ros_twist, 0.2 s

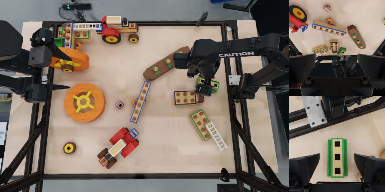R 42 -321 75, -16 -47 -87, -94 34 0, 70. L -10 201 341, 1 -60 -80, 100 1 1, 79. Camera -172 -22 805, 20 0 -98, -1 -100 0

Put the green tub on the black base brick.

right_twist: {linear: {x: -0.002, y: -0.013, z: -0.024}, angular: {x: 0.01, y: -0.01, z: 0.01}}
right_gripper: {position: 0.076}
left_twist: {linear: {x: 0.000, y: 0.000, z: 0.000}, angular: {x: 0.00, y: 0.00, z: 0.00}}
left_gripper: {position: 0.080}
